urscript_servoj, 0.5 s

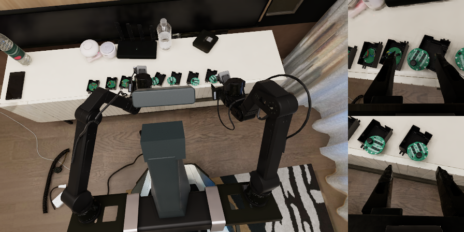R joints 12 101 -30 -59 -6 -3, 422 -254 247, 79 15 -59, 18 -98 0, 54. L joints -37 124 -73 -42 52 7, 496 125 226, 80 27 -54, 9 -94 -33, 54. Camera 33 -22 1073, 30 -1 -95, -9 -100 -1
servoj([0.2152, 1.7613, -0.5285, -1.0310, -0.1001, -0.0526]) # right
rq_move(114) # right
servoj([-0.6417, 2.1568, -1.2723, -0.7359, 0.9075, 0.1302]) # left
rq_move(114) # left

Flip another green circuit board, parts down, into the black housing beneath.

rq_move(112) # right
servoj([-0.6711, 2.1945, -1.4488, -0.4660, 1.0400, 1.0069]) # left
rq_move(113) # left
